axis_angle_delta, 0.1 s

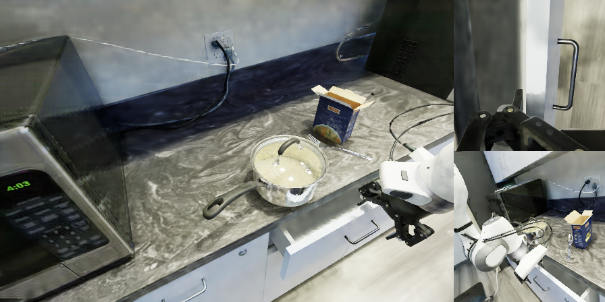R 438 31 -63, 25 -1 -97, -97 1 -25, 88. Camera 323 458 466, 69 -29 -67, -45 -89 -8

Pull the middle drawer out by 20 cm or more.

position: -1.2 0.2 -1.1; rotation: 0.22 -0.83 -0.52 0.9
